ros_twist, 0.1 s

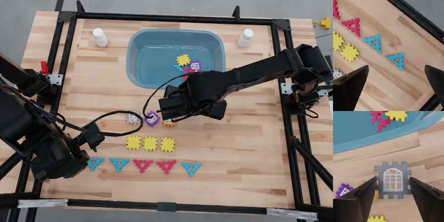R -53 -70 101, 32 2 -95, -21 -97 -9, 44. L -247 247 148, -19 -16 -97, -61 79 -1, 79. Camera -308 5 778, 32 1 -95, 4 -100 1

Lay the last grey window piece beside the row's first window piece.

right_twist: {linear: {x: -0.073, y: -0.002, z: -0.107}, angular: {x: -0.17, y: -0.24, z: 0.41}}
right_gripper: {position: 0.037}
left_twist: {linear: {x: 0.000, y: 0.000, z: 0.000}, angular: {x: 0.00, y: 0.00, z: 0.00}}
left_gripper: {position: 0.080}
